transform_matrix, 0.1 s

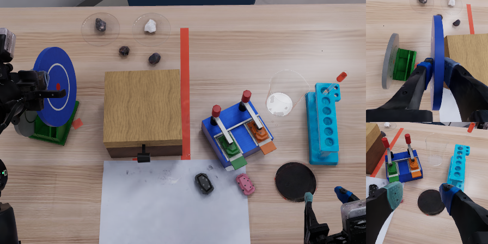R 181 -218 192, 91 17 -37, 19 -98 0, 44. L 370 242 242, 68 -23 -70, -11 -97 21, 9. Camera 29 10 901, 36 0 -93, -1 -100 0
right matrix: 0.367 0.188 0.911 0.181 0.071 -0.982 0.174 -0.218 0.928 0.001 -0.373 0.192; gripper: 0.044
left matrix: 0.726 -0.111 0.679 0.370 0.067 -0.971 -0.230 0.242 0.684 0.212 -0.697 0.242; gripper: 0.009

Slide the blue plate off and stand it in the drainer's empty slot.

right matrix: 0.367 0.194 0.910 0.181 0.077 -0.981 0.178 -0.220 0.927 0.005 -0.375 0.191; gripper: 0.045
left matrix: 0.742 -0.200 0.640 0.376 -0.188 -0.978 -0.087 0.245 0.643 -0.056 -0.764 0.216; gripper: 0.000
